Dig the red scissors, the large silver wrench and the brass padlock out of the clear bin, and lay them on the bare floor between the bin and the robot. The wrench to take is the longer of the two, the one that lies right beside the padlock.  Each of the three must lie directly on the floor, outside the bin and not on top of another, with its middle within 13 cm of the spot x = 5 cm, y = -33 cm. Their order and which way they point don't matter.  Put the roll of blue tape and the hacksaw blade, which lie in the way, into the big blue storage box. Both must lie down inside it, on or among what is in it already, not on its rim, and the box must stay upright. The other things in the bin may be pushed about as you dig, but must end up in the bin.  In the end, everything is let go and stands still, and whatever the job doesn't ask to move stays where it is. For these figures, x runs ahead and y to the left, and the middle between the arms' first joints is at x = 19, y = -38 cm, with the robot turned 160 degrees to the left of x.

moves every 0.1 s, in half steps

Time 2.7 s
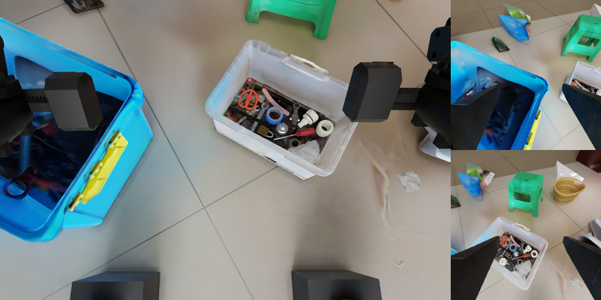C574 R555578305499561579600501500086 L438580301499564577600500501086

R498504504498500501500
R491516512491502505500
R482532525482504513500
R473552537474508518500
R464570545467510520500
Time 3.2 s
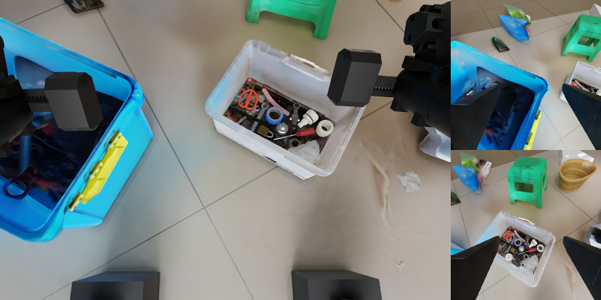C574 R551587310497572570600509496086 L438580301499564577600500501086

R454584548461512521500
R451598546456516520500
R446608542453520519500
R442618532453522514500
R443622525453522512500
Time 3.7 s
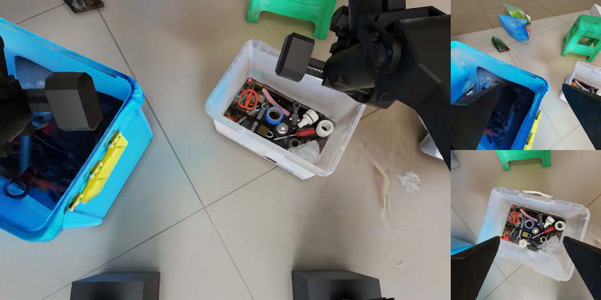C574 R538615320493592538595518474086 L438580301499564577600500501086

R445620514455522506500
R450610506458522504500
R458600500463522501500
R465586496470518497500
R475564494479514496500
